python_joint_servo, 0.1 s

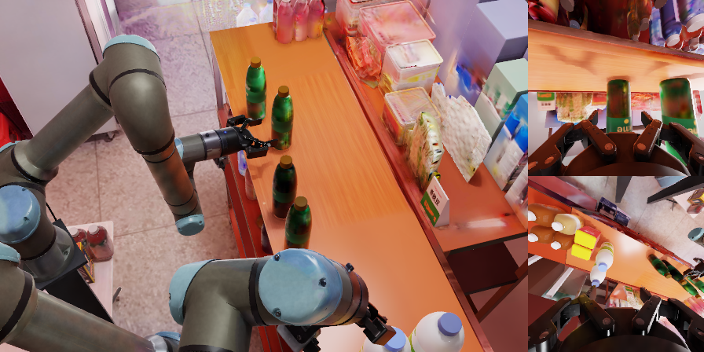R joints 45 -126 110 -96 -70 -40, 381 -365 805, 49 2 -87, 0 100 2, 88. L joints 68 -38 121 -251 -78 -2, 679 231 462, 96 -16 -22, 17 99 0, 87. Camera 79 -512 1539, 37 47 -80, 79 -62 0
right.servo_j([0.788, -2.198, 1.927, -1.678, -1.215, -0.703])
right.gripper.move(0.088)
left.servo_j([1.179, -0.656, 2.112, -4.375, -1.360, -0.035])
left.gripper.move(0.087)

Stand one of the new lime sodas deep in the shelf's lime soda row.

left.servo_j([1.199, -0.700, 2.030, -4.252, -1.380, -0.030])
left.gripper.move(0.088)
